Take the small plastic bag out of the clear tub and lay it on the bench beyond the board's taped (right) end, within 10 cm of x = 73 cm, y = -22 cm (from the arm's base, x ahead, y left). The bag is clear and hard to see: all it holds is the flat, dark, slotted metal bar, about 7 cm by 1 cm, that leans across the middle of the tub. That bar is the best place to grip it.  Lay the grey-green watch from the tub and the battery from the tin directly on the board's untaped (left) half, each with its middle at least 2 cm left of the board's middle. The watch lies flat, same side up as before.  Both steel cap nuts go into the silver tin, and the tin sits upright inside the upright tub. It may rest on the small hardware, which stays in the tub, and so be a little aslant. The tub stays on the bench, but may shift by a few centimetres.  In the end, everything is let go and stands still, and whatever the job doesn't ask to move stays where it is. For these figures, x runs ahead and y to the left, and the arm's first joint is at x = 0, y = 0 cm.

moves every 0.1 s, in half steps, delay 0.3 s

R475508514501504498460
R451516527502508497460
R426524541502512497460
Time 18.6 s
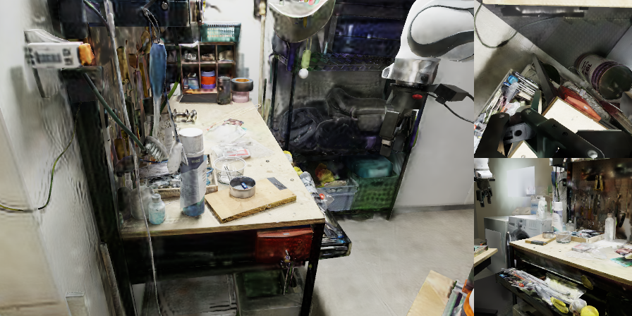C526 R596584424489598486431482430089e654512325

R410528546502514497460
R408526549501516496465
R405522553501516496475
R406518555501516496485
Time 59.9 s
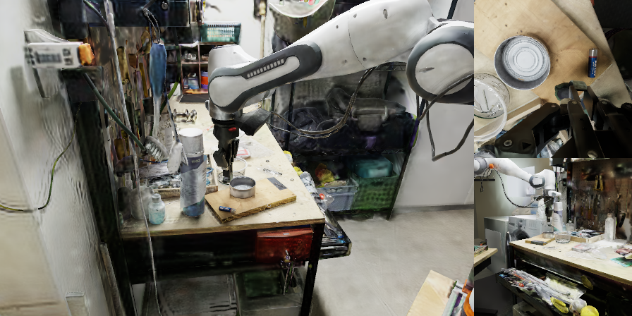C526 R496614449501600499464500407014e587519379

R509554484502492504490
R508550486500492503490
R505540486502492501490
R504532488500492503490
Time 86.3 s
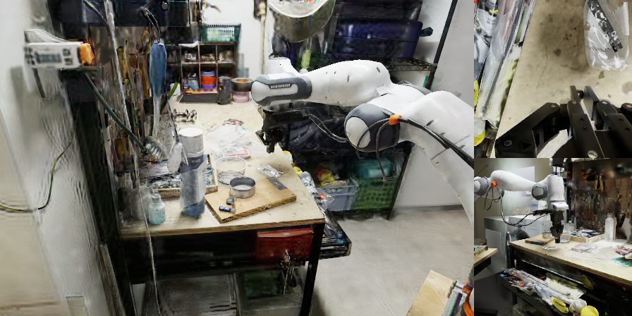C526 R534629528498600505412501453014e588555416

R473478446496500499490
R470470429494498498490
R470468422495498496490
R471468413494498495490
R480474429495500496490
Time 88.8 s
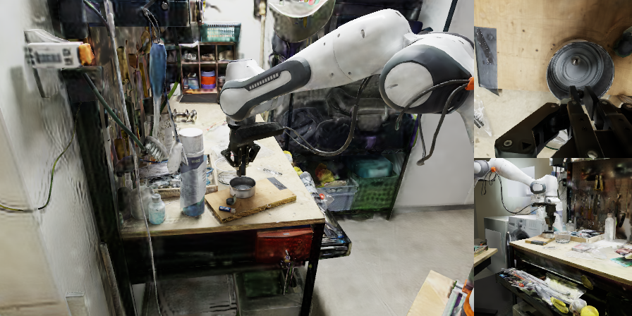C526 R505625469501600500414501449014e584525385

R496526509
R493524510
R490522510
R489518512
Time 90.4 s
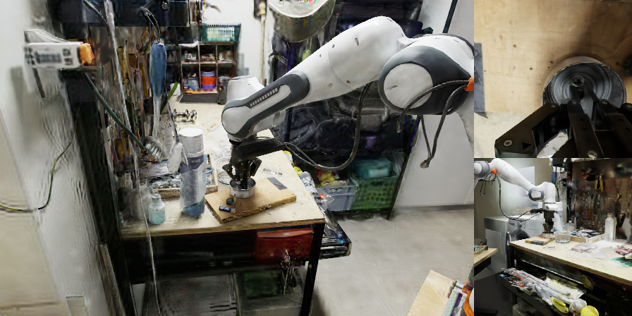C526 R506634467501600500414501449018e583525385

R491498509
R493498510
R494500508
R494500508
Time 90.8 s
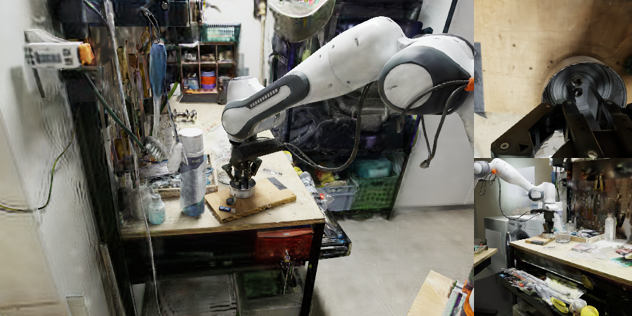C526 R506634467501600500414501449022e583525385

R495500506
R494500505
R495502504
R496502502
R497504500
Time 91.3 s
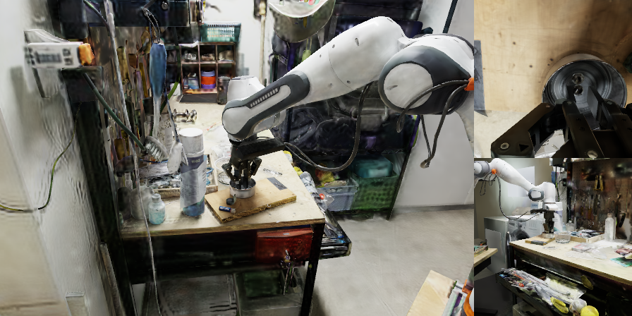C526 R506633468500600501414501449022e583525386

hold
hold
hold
hold
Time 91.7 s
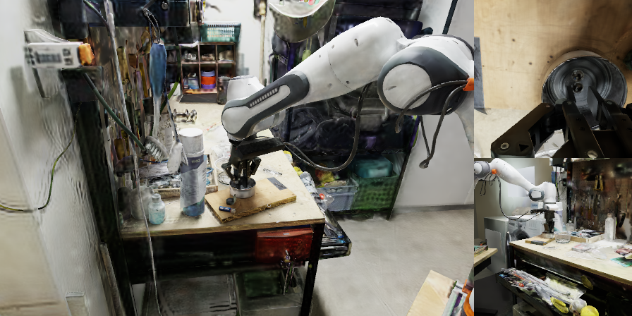C526 R506634468500600501414501449022e583526386

hold
hold
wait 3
R505498494498500499540
R507498490500500500540
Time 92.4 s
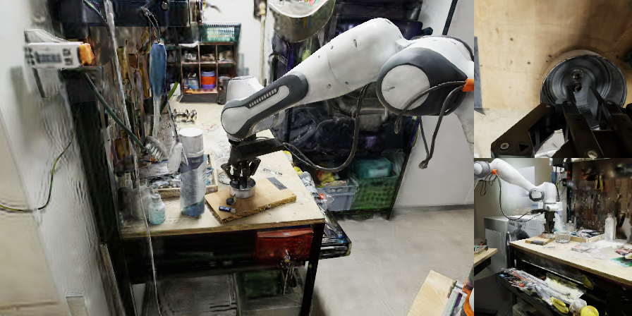C526 R505634468500600500414500450022e583526386

R506498492500500500540
R506498492500500500540
R506498492500500500540
R506498492500500500537
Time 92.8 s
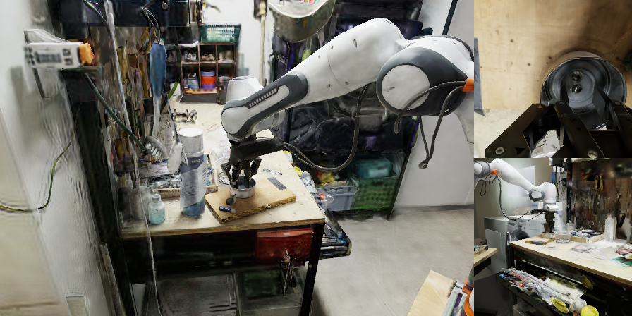C526 R505634468500600500414500449045e583526386

R506498492500500500537
R506498492500500500537
R506480492500500500537
R506462492500500500537
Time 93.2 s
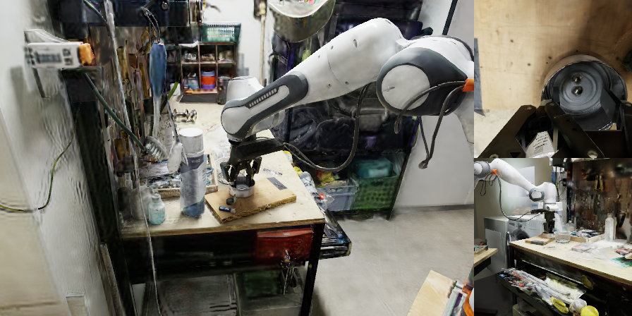C526 R505634468500600500414500449052e583526386

R506434492500500500537
R505414494500500500537
R502402497500500500537
R502400501503500500537
R502430504503500500537
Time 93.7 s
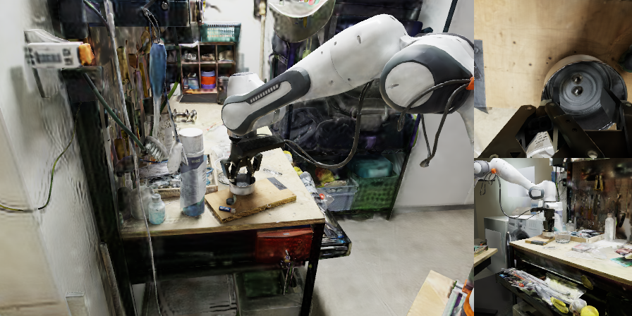C526 R506628467500600499414500449052e585524385

R503462507504500498537
R504488508502500497537
R506500509502500497537
R503502510502500497537
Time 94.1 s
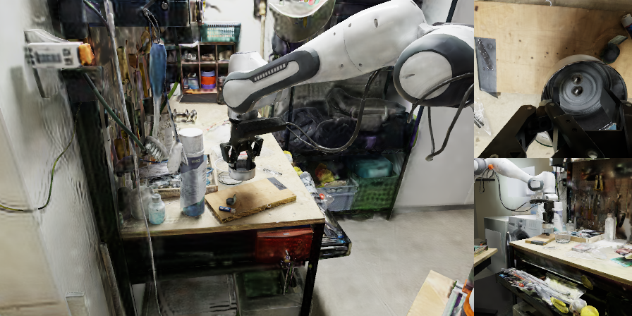C526 R505616466499600499414498449052e587521382

R503500510502500497537
R503500510502500497537
R503500510502500497537
R502500511502500497537
R500500507502500497537
R498502506501500498537
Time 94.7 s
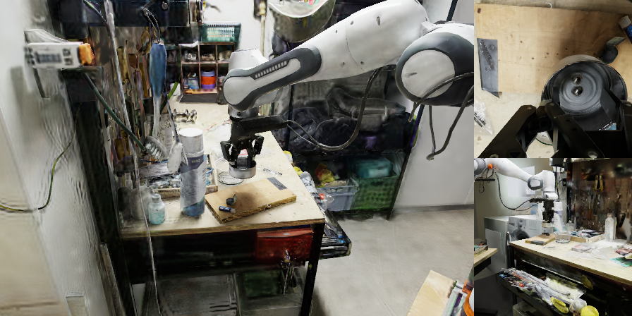C526 R506616466499600499414499449052e588521382

R496502502501500498537
R497502500500500500537
R498500499500502500537
R498500499500502500537
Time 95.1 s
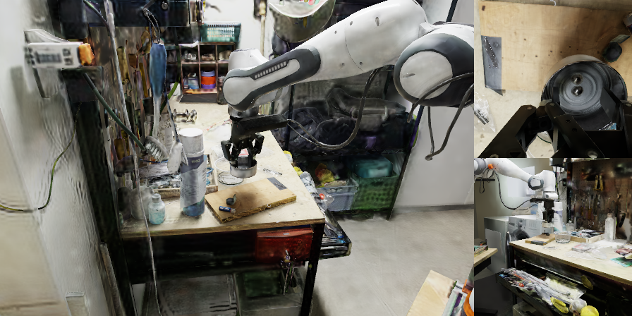C526 R506616467500600499414500449052e587521383

R501498498500502500537
R500498497500502500537
R490498527500502500537
R480496555500502500537
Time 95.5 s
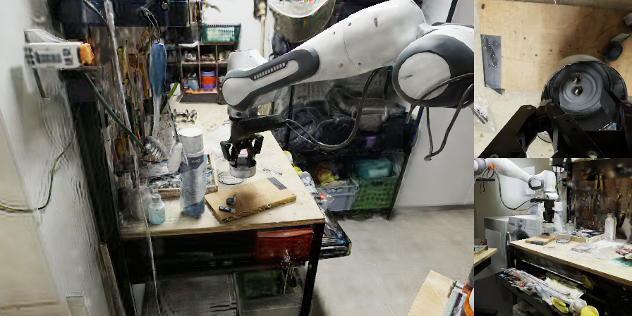C526 R506616467501600500414500449052e587522383

R479498554500502500537
R473502569499500502537
R467504580499500502537
R468502578498498503537
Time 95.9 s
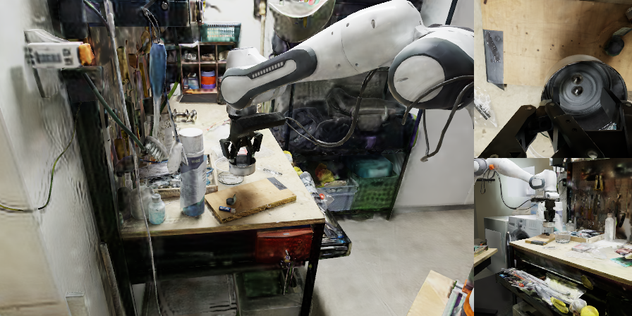C526 R505615471501600500414501449052e585524385

R464502588498498503537
R459502594496496505537
R459502584496496505537
R461524571497496508537
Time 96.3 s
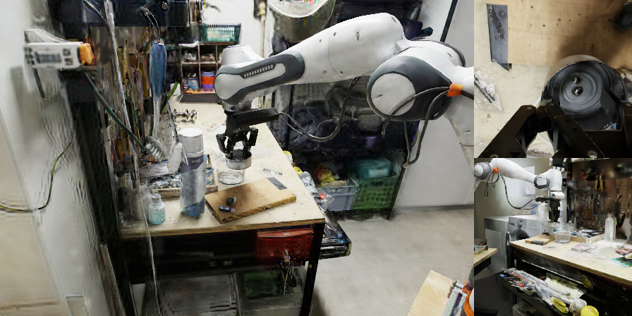C526 R502615481503600501413503451052e580532391

R464542558497496508537
R473560537494496508537
R479568522494496508537
R485550514494496508537
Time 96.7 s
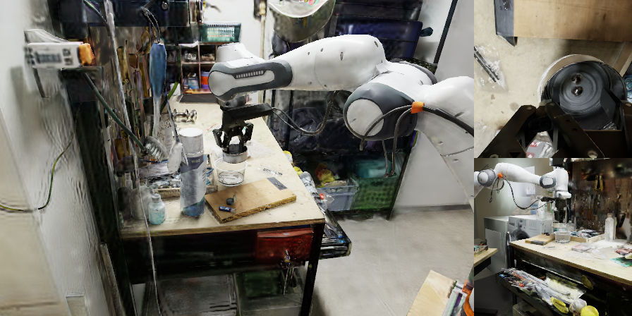C526 R499617492504600502413505451052e575544399

R486542509496496509537
R486536509499498512537
R487536508498498513537
R489536505496498512537
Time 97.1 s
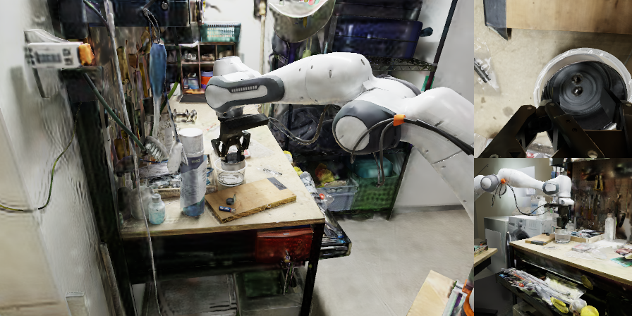C526 R498626493506600501414505450052e573551402

R493534500496498512537
R493530500497498510537
R493522500497498510537
R492520497496498509537
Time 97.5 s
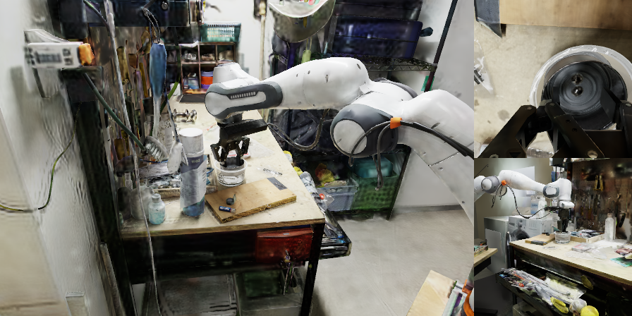C526 R497631494505600501413505450052e573552402

R492520497496496509537
R492518497497496510537
R492518497497498510537
R492518497497498510537
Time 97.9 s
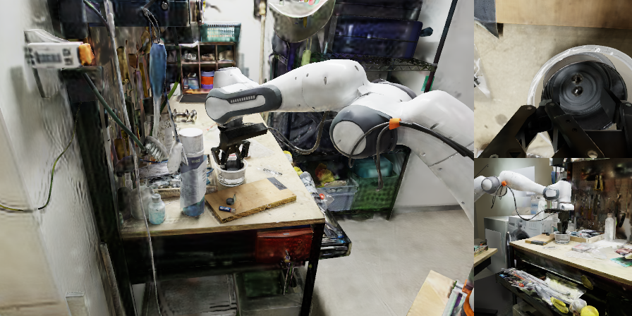C526 R498633494505600501413505450052e573552402

R492514494496498509537
R492510494496498509537
R491506496497498510486
R492506497497498510486
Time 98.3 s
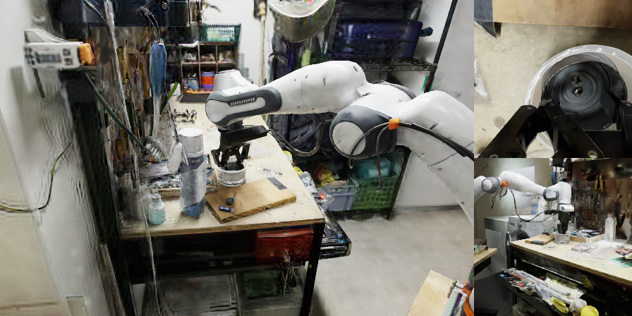C526 R498635494505600501413505450052e573553402

R492506497497498510486
R494506495496498509490
R496502495496498509490
R499500494495498506490
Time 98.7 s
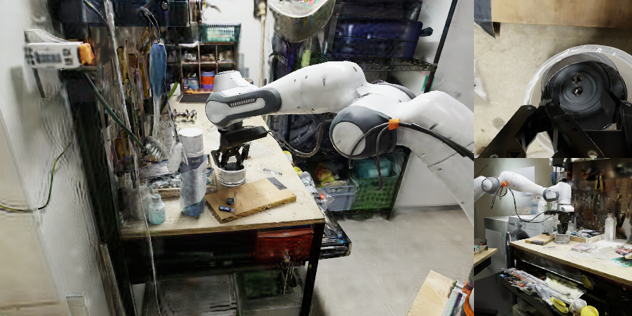C526 R497635494504600502413504450052e573552402

R505500496498500503494
R507502497
R505500496
R500500500
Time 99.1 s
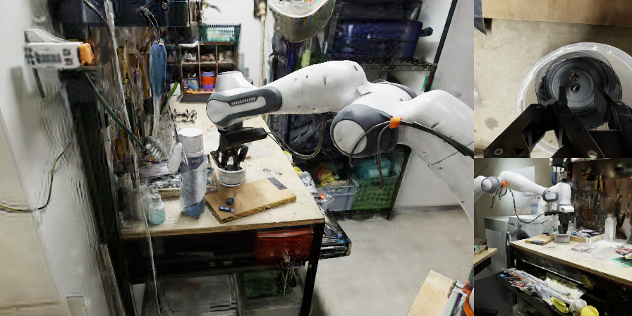C526 R496635494500600500414500449038e573552403

R500500500
hold
hold
R497496500
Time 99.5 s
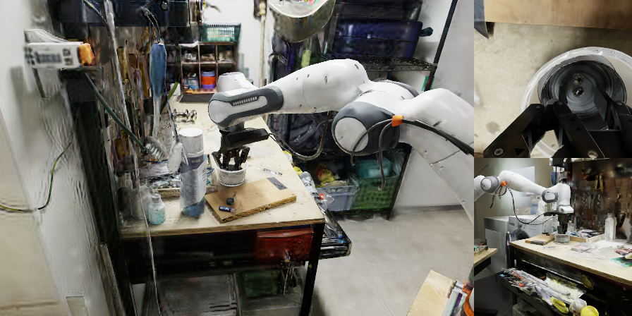C526 R497636493500600500414500449038e574551403

R496474502
R495456504
R495420504
R499394502
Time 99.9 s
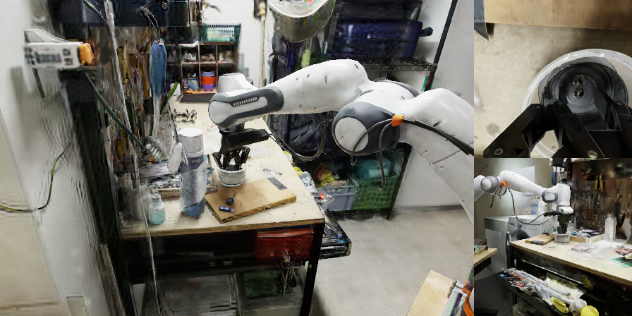C526 R497636493500600500414500449038e574550402

R515382486500500497540
R531382471500500497540
R545394458498500496540
R555408448499500494538
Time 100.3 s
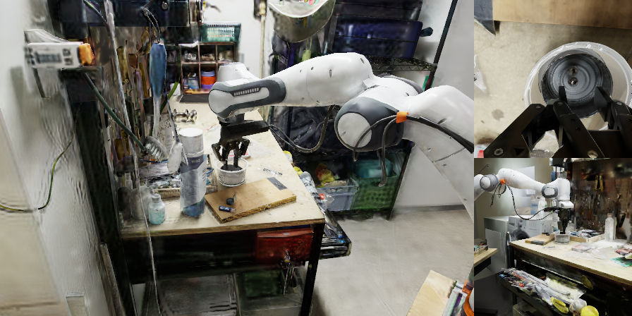C526 R496624493499600500414499449042e576546401

R547442455497500493528
R536472467499500492519
R527494480499500492509
R519506491501500491500
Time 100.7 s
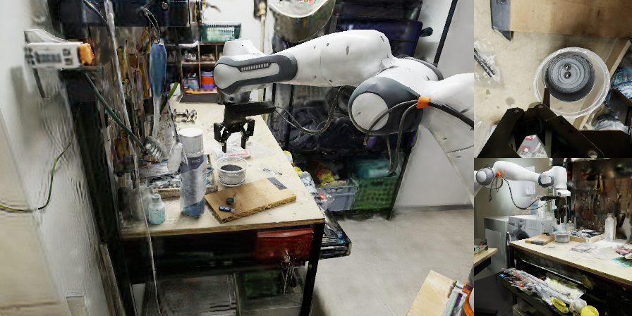C526 R500609488497600500414497449080e579538397

R514506498501500491500
R509502501503500492500
R508498503504500495500
R506496505
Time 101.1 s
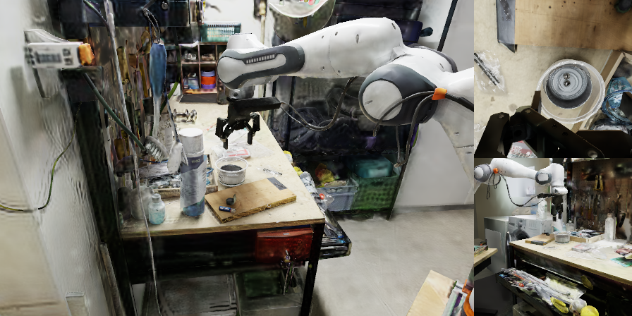C526 R502608485498600498414497449089e581533395

R506496505
R505496504
hold
hold
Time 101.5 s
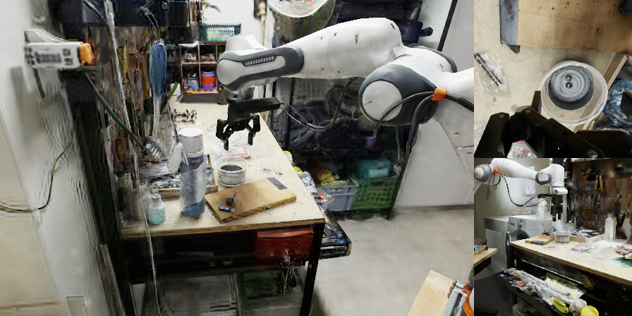C526 R503608486500600500414499449089e581533394

hold
hold
hold
hold
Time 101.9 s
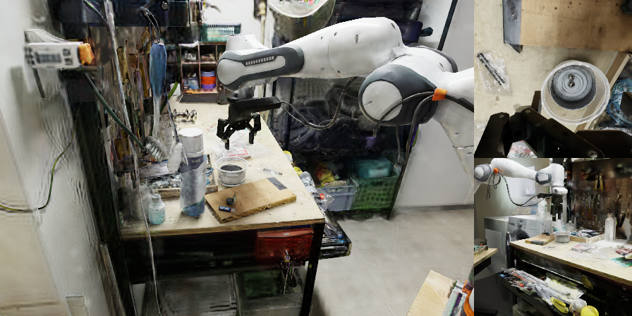C526 R504608486500600500414500449089e581533394

hold
hold
hold
hold
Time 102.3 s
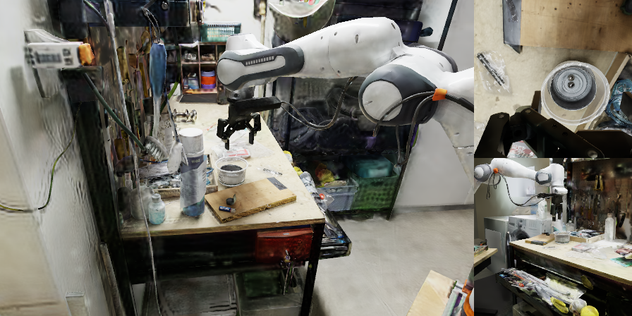C526 R504608486500600500414500449089e581533394

hold
hold
hold
hold
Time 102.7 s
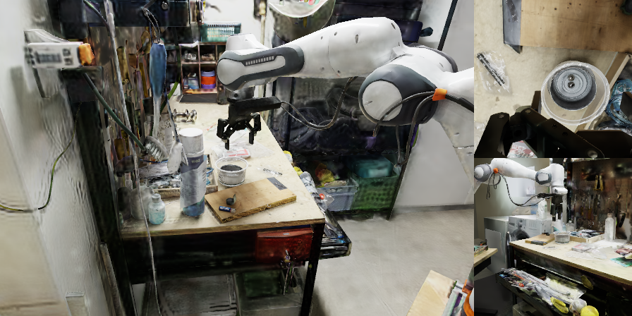C526 R504608486500600500414500449089e581533394

hold
hold
hold
hold
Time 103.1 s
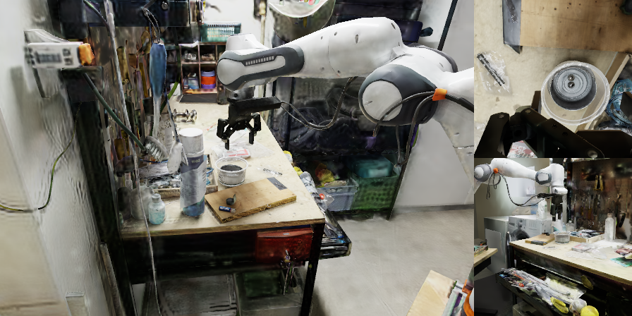C526 R504608486500600500414500449089e581533394

done
